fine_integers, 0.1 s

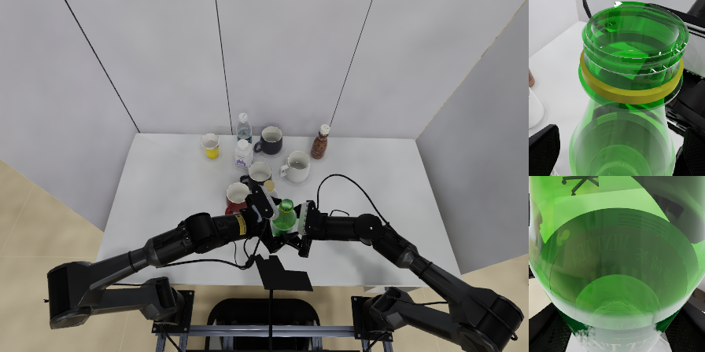R 168 -7 231, 16 88 -45, 98 -18 0, 60. L 168 -10 288, 38 -78 -50, -90 -44 1, 87. Camera -90 47 921, 51 -1 -86, 3 -100 3
16786,-697,23105,-17054,-14216,-10573,6030,16799,-993,28843,19843,-12285,11435,8687

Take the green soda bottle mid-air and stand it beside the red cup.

16788,-692,23117,-17047,-14201,-10578,1956,16820,-1001,28099,20001,-12471,11333,7777
